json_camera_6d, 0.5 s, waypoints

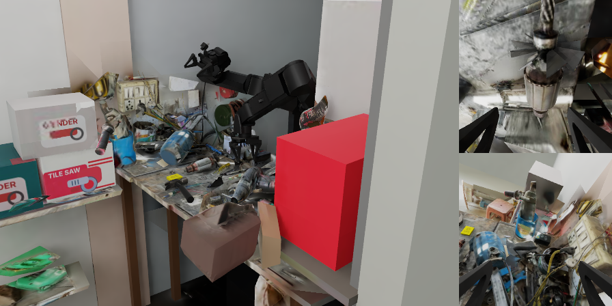R -178 -398 2102, -77 52 -37, -63 -53 57, 99. L 70 20 1844, 6 98 19, 86 -15 49, 77. Camera 740, 0 -94 -34
{"right": {"position": [-0.178, -0.398, 2.102], "rotation": [-0.101, -0.669, -0.737, -0.633, -0.528, 0.566], "gripper": 0.099}, "left": {"position": [0.070, 0.020, 1.844], "rotation": [-0.513, -0.133, 0.848, 0.857, -0.147, 0.495], "gripper": 0.077}}

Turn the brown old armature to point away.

{"right": {"position": [-0.178, -0.398, 2.102], "rotation": [-0.101, -0.669, -0.737, -0.633, -0.528, 0.566], "gripper": 0.099}, "left": {"position": [0.076, 0.025, 1.848], "rotation": [-0.503, -0.127, 0.855, 0.861, -0.164, 0.482], "gripper": 0.077}}
